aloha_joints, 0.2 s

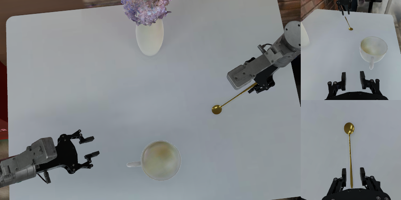R joints 81 52 -104 -74 16 -11 71, 422 -268 64, -16 26 -95, 88 47 -1, 29. L joints -71 84 115 -113 -51 -18 -31, 288 153 129, 23 -87 -44, -96 -26 1, 30. Camera 165 22 1010, 24 -3 -97, -11 -99 0
[-1.231, 1.471, 2.002, -1.972, -0.885, -0.308, -0.542, 0.42, 1.411, 0.914, -1.819, -1.286, 0.286, -0.198, 1.238, 0.41]

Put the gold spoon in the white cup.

[-1.232, 1.470, 2.001, -1.969, -0.886, -0.309, -0.543, 0.42, 1.418, 0.906, -1.837, -1.237, 0.249, -0.214, 1.211, 0.42]
